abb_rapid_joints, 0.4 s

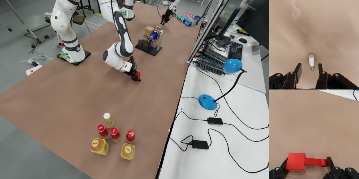R joints 42 39 -42 -126 122 133 -133, 624 -475 31, 56 41 -72, 59 -80 1, 77. L joints -11 28 17 -117 -30 122 -24, 509 515 57, -26 -33 -91, 78 -63 0, 39. Camera 834 -1081 767, -20 53 -83, 89 44 6
T_ROB_R: MoveAbsJ [41.9,39.2,-42.4,-125.6,121.8,133.3,-132.7], vmax, fine, tool0;
T_ROB_R: g_MoveTo 77.4;
T_ROB_L: MoveAbsJ [-11.2,28.1,16.9,-116.9,-29.5,122.2,-24.1], vmax, fine, tool0;
T_ROB_L: g_MoveTo 38.7;

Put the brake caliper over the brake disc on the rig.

T_ROB_R: MoveAbsJ [41.5,40.1,-41.9,-125.2,122.5,133.1,-133.0], vmax, fine, tool0;
T_ROB_R: g_MoveTo 37.8;
T_ROB_L: g_MoveTo 38.3;
